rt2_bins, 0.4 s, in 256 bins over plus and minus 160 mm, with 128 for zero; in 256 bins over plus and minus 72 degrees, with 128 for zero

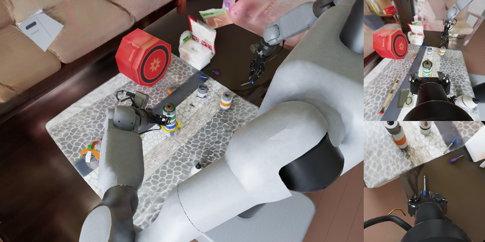R 315 -570 22, 6 12 -99, 87 -49 0, 33. L 451 38 214, 12 -70 -71, -99 -17 0, 80. Camera 28 449 992, 36 -46 -82, -79 -62 0

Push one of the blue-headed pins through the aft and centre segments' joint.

0 128 129 124 128 128 129 255 128 128 128 128 128 128 22
